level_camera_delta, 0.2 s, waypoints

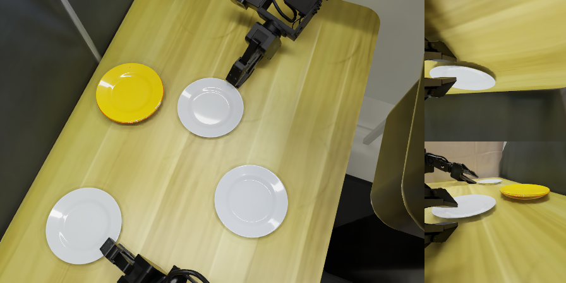R 52 667 405, -60 46 -66, 31 89 35, 25. L -179 667 42, -72 46 52, -38 -89 27, 25. Camera 691, 0 93 36, 100 0 0

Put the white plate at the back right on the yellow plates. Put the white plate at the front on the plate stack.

R496502495500500500499 L494502504500500500499
